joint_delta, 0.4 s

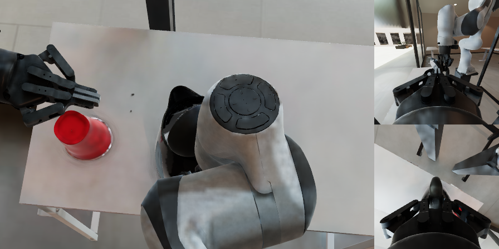R joints 4 -23 30 -156 17 135 127, 322 -39 204, 0 2 -100, -47 88 2, 32. L joints 18 6 5 -135 -61 78 102, 401 165 301, -14 -98 -14, -99 14 -1, 1. Camera 133 -3 1019, 32 3 -95, 8 -100 0

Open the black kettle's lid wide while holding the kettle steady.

R494492522499511495594490 L500510502508503493498499
